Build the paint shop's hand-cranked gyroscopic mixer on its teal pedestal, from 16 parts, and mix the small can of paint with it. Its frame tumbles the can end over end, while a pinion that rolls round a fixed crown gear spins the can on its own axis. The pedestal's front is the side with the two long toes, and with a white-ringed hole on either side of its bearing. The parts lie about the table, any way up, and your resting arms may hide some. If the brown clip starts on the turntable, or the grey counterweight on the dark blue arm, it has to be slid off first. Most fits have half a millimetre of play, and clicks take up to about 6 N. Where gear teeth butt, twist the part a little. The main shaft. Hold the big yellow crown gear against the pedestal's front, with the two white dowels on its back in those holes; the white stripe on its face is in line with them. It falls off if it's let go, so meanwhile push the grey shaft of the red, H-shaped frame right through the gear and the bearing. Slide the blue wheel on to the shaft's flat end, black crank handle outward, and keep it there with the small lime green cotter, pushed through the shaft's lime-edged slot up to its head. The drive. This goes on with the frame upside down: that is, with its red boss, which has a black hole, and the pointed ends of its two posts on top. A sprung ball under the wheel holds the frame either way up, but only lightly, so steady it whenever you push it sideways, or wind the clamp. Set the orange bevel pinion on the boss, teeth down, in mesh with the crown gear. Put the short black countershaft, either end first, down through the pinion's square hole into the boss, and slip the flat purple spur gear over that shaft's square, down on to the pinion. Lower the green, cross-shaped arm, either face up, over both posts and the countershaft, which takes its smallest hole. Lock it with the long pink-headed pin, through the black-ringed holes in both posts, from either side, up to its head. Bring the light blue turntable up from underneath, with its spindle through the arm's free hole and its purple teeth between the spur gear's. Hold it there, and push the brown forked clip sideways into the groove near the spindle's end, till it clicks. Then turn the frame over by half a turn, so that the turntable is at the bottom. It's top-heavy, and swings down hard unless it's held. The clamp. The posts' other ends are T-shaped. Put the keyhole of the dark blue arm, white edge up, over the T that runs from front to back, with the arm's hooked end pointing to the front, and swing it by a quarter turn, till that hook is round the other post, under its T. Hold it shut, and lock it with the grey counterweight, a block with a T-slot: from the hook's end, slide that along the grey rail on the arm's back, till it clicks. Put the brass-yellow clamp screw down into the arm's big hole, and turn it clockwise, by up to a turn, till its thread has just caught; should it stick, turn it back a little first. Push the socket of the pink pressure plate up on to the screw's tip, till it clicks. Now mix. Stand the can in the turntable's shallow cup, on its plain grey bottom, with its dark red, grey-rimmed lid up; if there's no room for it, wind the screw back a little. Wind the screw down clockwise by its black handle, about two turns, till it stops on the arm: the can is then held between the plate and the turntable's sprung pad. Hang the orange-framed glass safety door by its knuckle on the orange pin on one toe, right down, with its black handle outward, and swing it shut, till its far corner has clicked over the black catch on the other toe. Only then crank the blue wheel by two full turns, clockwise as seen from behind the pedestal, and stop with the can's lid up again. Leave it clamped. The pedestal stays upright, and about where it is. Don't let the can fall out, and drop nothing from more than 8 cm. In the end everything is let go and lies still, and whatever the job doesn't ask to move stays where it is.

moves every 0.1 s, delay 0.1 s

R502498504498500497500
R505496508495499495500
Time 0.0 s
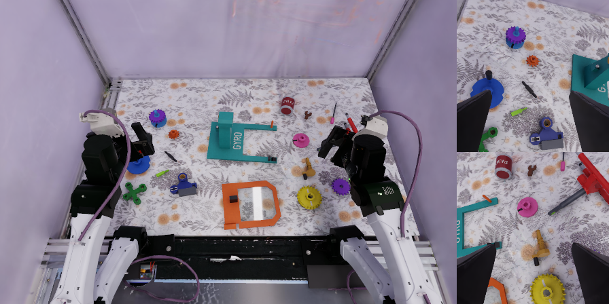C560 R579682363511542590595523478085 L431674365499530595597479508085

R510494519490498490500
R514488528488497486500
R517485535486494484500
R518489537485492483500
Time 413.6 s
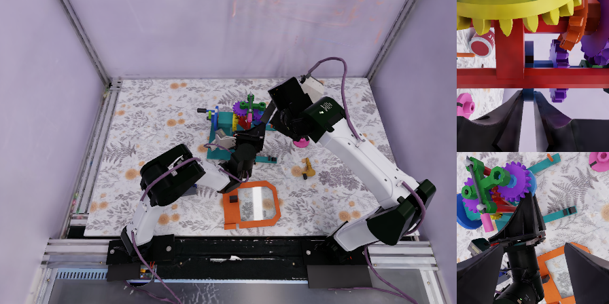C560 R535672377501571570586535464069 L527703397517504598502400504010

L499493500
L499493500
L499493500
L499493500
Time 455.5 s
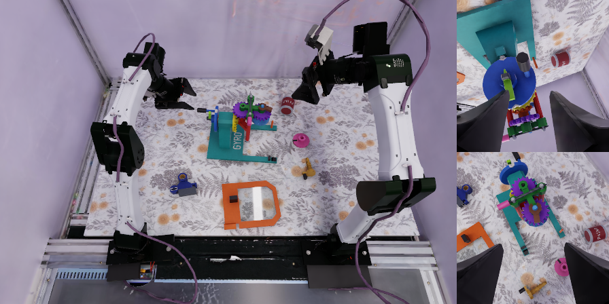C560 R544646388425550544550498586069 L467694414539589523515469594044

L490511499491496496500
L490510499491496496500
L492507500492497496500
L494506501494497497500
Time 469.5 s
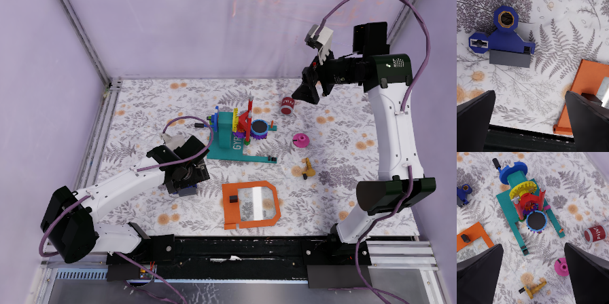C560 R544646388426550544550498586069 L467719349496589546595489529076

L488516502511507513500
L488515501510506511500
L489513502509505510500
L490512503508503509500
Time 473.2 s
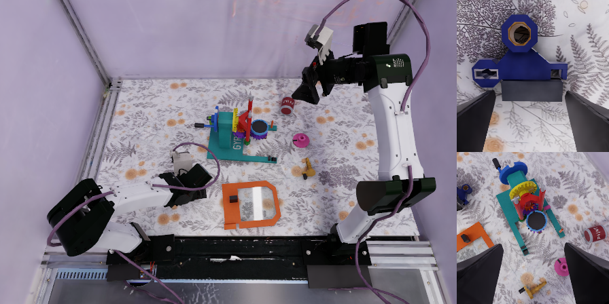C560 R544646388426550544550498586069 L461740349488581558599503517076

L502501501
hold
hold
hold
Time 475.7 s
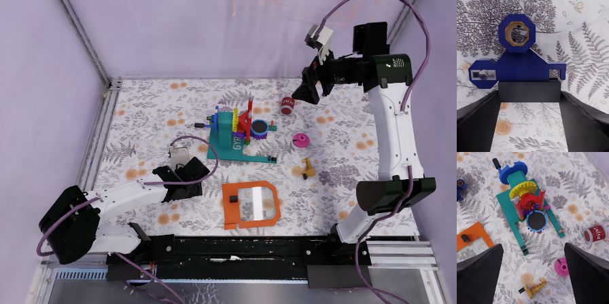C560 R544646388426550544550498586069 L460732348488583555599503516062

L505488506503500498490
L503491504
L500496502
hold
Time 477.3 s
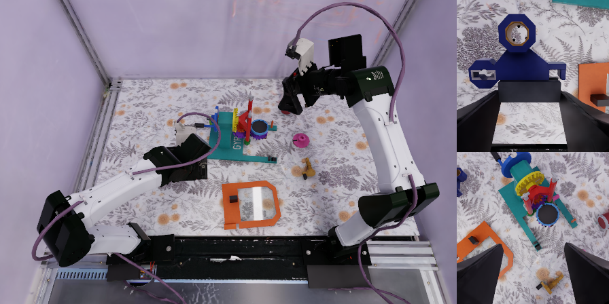C560 R537652384436558550563502578069 L468710354502582557600499499062

R489501496501521502500 L511470494489519500490
R491496497502517503500 L511476497492515498490
R494492498504518505500 L510477494492516498490
R495490498505520506500 L507478491492517499490
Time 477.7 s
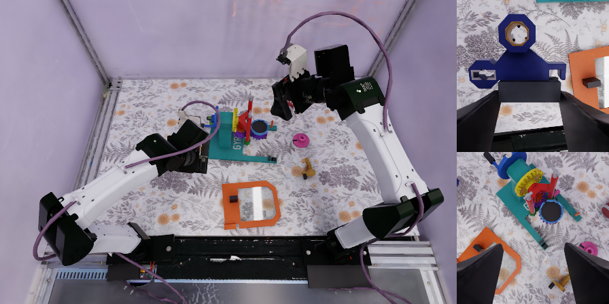C560 R533655381443559557572503569069 L470699355510584554599498485062

R492493495504521507500 L508468491492519499490
R490491493505521509500 L509460492494521497490
R493489495506522511500 L508461490494522497490
R495489497506523512500 L506466488494522497490
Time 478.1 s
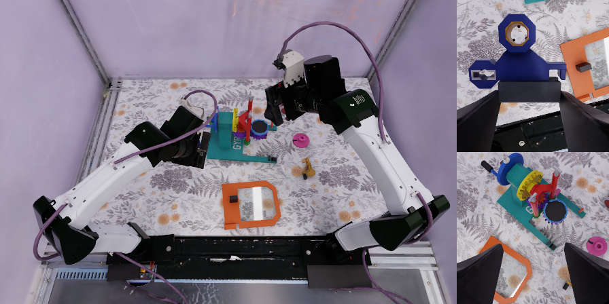C560 R529657377450557565581506558069 L471685354520584551595496470062

R495487496507522514480 L505467485495523497490
R495486496508522516481 L505466484496524497490
R497486497508521516486 L505468484496523497490
R498484495508522518500 L506466483497525496490
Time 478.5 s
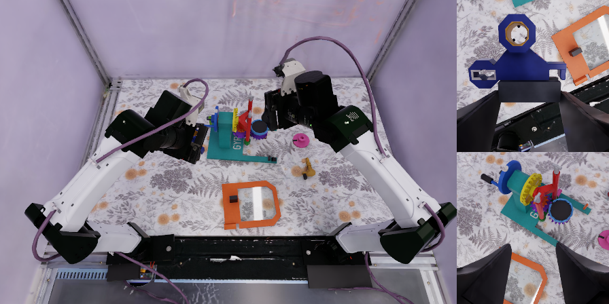C560 R526658373456551574589512545050 L470672352530583548588495453062

R498483495509523520500 L506467482498526496490
R499485497507519517500 L507477484497522496490
R501484496508520520500 L515491493497524497490
R502483496508521522500 L523505502496527498490
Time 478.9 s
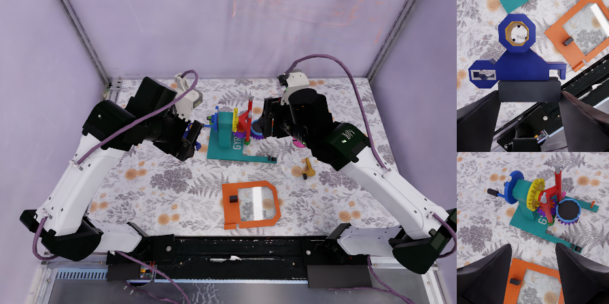C560 R525657370462543582592522532050 L469662348539581544578496437062

R502486490508522525500 L531515513495531498490
R503484488508522527500 L537519520496533496490
R507482490508522529500 L540519524499533493490
R509483491508522530500 L542517526502534490490
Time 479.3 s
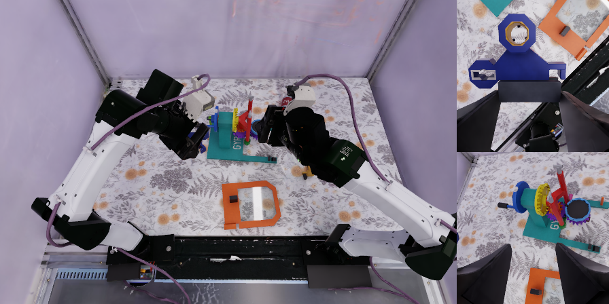C560 R523658365467532589590538520050 L474668353544585529561495421062

R511485491507522531500 L542516527504534487490
R512486490507521531500 L542519528503534487490
R513487490507520532500 L541523528503534486490
R515488491506520532500 L541524527503534485490
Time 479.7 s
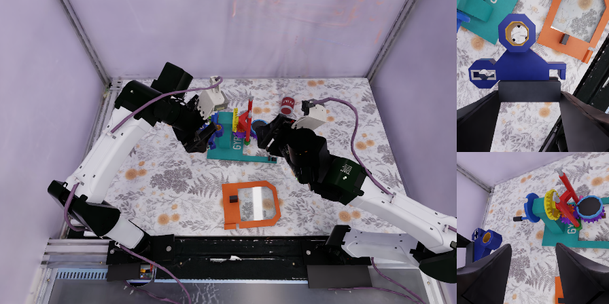C560 R524657360474521594581558510050 L481673361555582518537496407062

R505495498506519532500 L539523526505533483490
R495500506505518532500 L538522525505532481490
R484511514505517531500 L533518519504527482490
R477517518504516530500 L529513513503522483490
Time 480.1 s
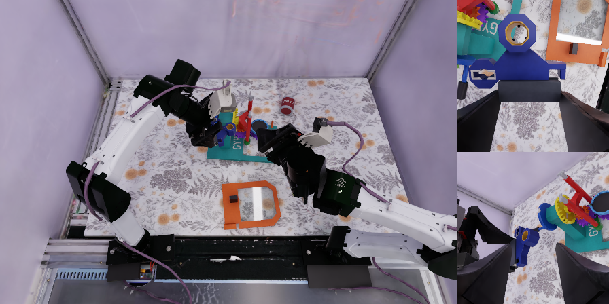C560 R523660359483512598565576502050 L488680370564577507512500401062

R482512515504513525500 L523508505501516486490
R486510512505512527500 L519502500499511488490
R491507510506511527500 L516501498497508489490
R494509508505510525500 L514502497496506491490
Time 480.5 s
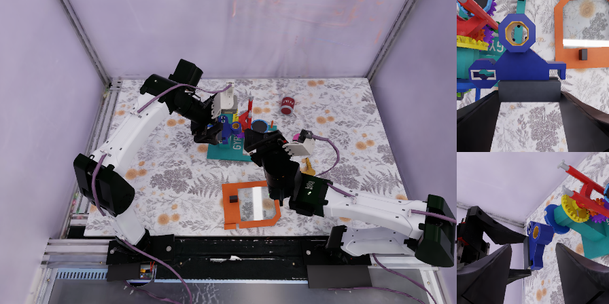C560 R516667363490507599549587499050 L490682373568573504502504400062

R495512506504509522500 L513503497495505491490
R499508503504508520500 L512503497494505492490
R501507502504507519500 L511504496494504492490
R502507501503506516500 L509502495495504494490
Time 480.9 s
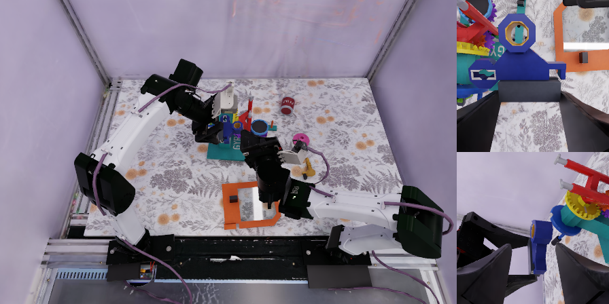C560 R514673365495503600535594499050 L492683373570571502500502400062

R502507501502506513500 L507499494497503495490
R502505500502505511500 L505495495498502496490
R502506499501504509500 L503495496499501497490
R503509499501504508500 L501497497
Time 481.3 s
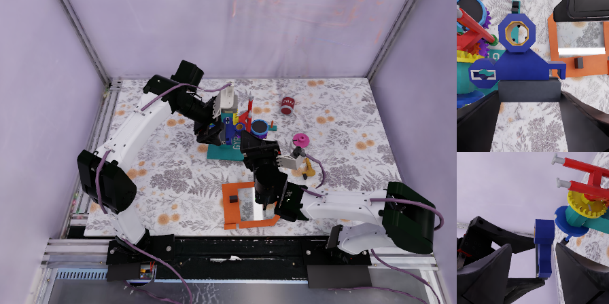C560 R513675366498501600525597500050 L493683372573568498498499400062

R503510499501504508500 L500498498
R503510499501504506500
R503507498500503504500
R504503498500502503500
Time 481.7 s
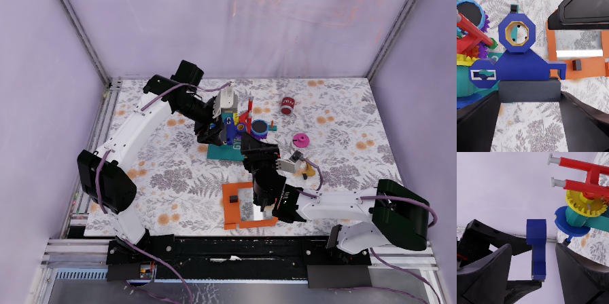C560 R514677366500500600520598500050 L494683372574568498497499400062

R503502498
R503502498
R503503498 L499498500
R503503498 L499498500
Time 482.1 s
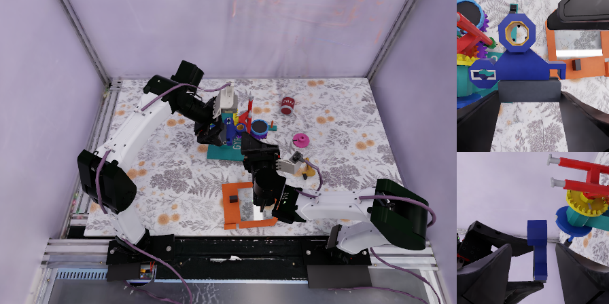C560 R514677366500500600518598500050 L494683372574568497497499400062

R502502498 L499498500
R502501499 L499498500
L499498500
hold
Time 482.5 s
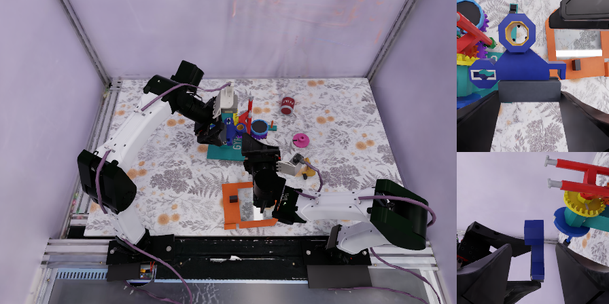C560 R514678366501500600518598500050 L494683372574568497498499400062

hold
hold
hold
hold
hold
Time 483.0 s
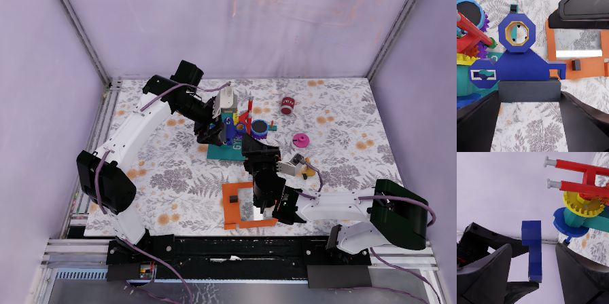C560 R514678366501500600518598500050 L493682372574568498498499400062

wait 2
R498499507
R496500514500501499500
R493500520
R490499524
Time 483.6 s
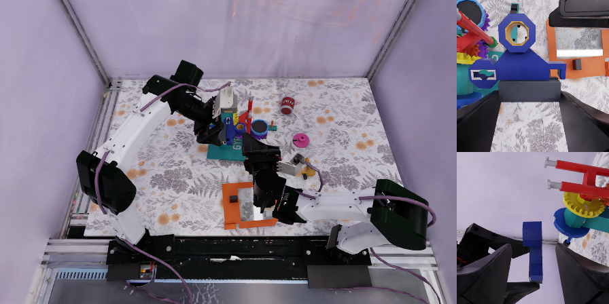C560 R515679367503500600519598499050 L493682372573568498498499400062

R487496523501499500500
R488493517
R488493514502497501500
R489494513
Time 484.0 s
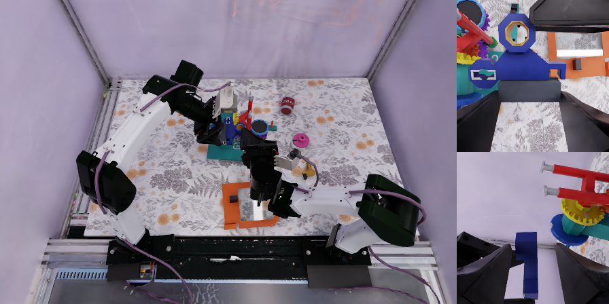C560 R513679371503501600519598499050 L493682372573568498498499400062

R489493515
R489493515
R490493515
R490494515
